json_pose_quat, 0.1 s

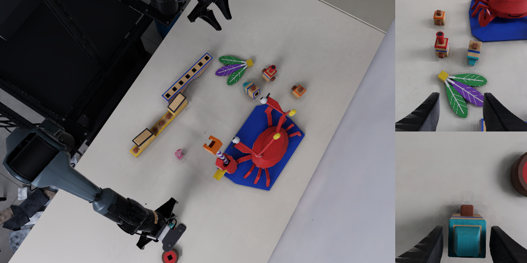R 430 -330 50, 34 -1 -94, -6 -100 -1, 42. L 239 264 209, 74 -10 -66, -13 -99 0, 43. Camera 453 -195 964, -12 18 -98, 84 55 0
{"right": {"position": [0.430, -0.330, 0.050], "rotation": [0.001, 0.985, -0.030, 0.172], "gripper": 0.042}, "left": {"position": [0.239, 0.264, 0.209], "rotation": [0.027, 0.909, -0.058, 0.411], "gripper": 0.043}}

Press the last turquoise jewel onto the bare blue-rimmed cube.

{"right": {"position": [0.430, -0.330, 0.052], "rotation": [0.001, 0.984, -0.030, 0.174], "gripper": 0.043}, "left": {"position": [0.257, 0.234, 0.221], "rotation": [0.031, 0.926, -0.057, 0.373], "gripper": 0.044}}
